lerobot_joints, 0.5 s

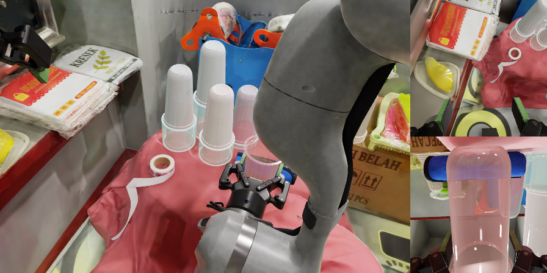R joints 1 35 41 -156 -123 68 -7, 447 -125 113, 93 -37 1, 37 93 2, 78. L joints 5 -63 5 -160 0 125 9, 349 296 392, 49 -1 -87, -1 -100 1, 87. Camera -72 22 668, 73 -2 -68, 0 -100 3
{"right_j1.pos": 1.1, "right_j2.pos": 35.3, "right_j3.pos": 41.0, "right_j4.pos": -155.8, "right_j5.pos": -123.2, "right_j6.pos": 68.2, "right_j7.pos": -7.2, "right_grip.pos": 89, "left_j1.pos": 4.6, "left_j2.pos": -63.3, "left_j3.pos": 5.2, "left_j4.pos": -160.2, "left_j5.pos": 0.1, "left_j6.pos": 125.4, "left_j7.pos": 9.4, "left_grip.pos": 100}

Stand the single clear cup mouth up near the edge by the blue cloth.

{"right_j1.pos": 1.2, "right_j2.pos": 36.1, "right_j3.pos": 39.8, "right_j4.pos": -155.9, "right_j5.pos": -125.8, "right_j6.pos": 68.4, "right_j7.pos": -7.4, "right_grip.pos": 89, "left_j1.pos": 4.6, "left_j2.pos": -63.3, "left_j3.pos": 5.2, "left_j4.pos": -160.2, "left_j5.pos": 0.1, "left_j6.pos": 125.4, "left_j7.pos": 9.4, "left_grip.pos": 100}
